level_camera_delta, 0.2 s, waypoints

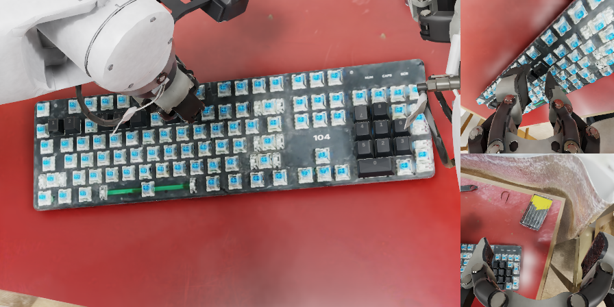R 71 654 345, -4 57 82, 100 -2 6, 121. L -231 791 300, -1 100 8, 74 6 -67, 18. Camera 848, -21 94 28, 98 22 0

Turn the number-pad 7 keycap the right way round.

L511499497498471497499
